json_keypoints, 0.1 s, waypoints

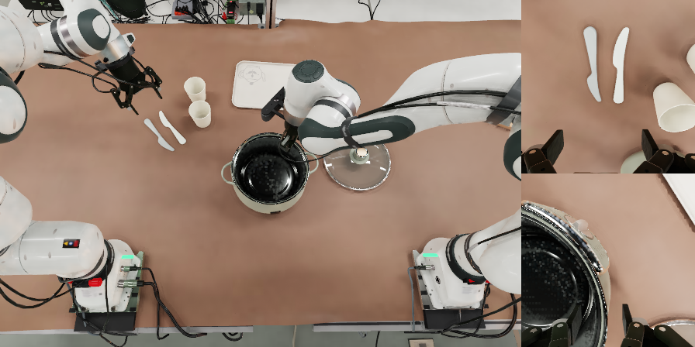R 364 -49 121, 0 0 -100, 77 -64 0, 50. L 477 416 163, -35 -30 -89, 65 -76 0, 89. Camera -93 68 1033, 36 -1 -93, -1 -100 1
{"right": {"points": [364.3, -49.5, 241.0, 337.2, -27.0, 121.1, 390.8, -71.4, 120.9]}, "left": {"points": [518.6, 452.2, 269.7, 512.1, 374.9, 163.2, 441.9, 457.8, 162.7]}}

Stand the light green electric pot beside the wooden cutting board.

{"right": {"points": [365.0, -46.7, 209.3, 338.5, -24.0, 89.3, 392.0, -68.5, 89.3]}, "left": {"points": [521.8, 452.1, 267.2, 515.4, 374.5, 160.9, 444.7, 457.9, 160.5]}}
